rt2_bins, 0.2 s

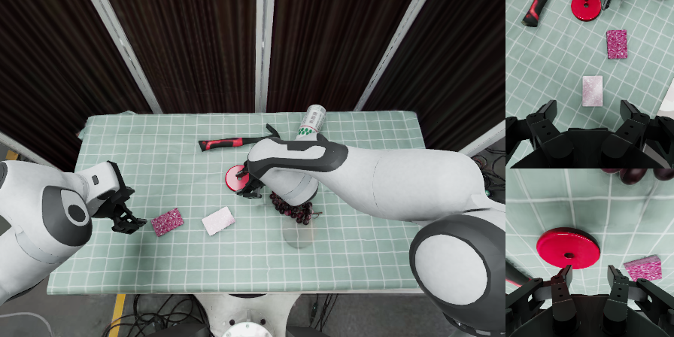R 521 24 47, -2 64 -77, -100 -3 -1, 49. L 395 279 181, 17 -30 -94, -86 -51 0, 85. Camera 192 -24 895, 41 1 -91, 3 -100 0

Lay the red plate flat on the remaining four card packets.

0 128 128 128 128 128 128 107 128 128 128 128 128 128 1
